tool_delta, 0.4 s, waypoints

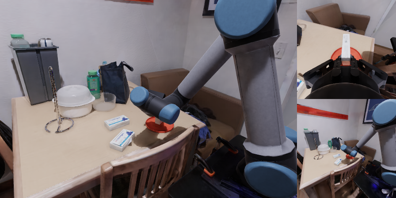R 82 455 793, 36 67 65, 87 1 -49, 26. Camera 526, 2 41 91, 100 -6 0

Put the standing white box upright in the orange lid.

R494502520500500500513
